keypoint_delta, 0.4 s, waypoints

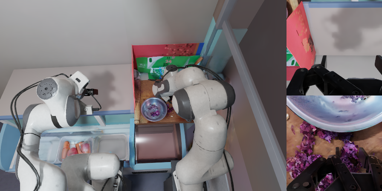R 153 1099 622, 1 100 -3, -62 2 78, 40. L -313 731 448, 0 88 48, -100 2 -3, 87. Camera 1136, -2 86 51, 100 2 0

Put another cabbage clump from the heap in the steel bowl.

R498521502502502502496499509 L500500500496500500504500500
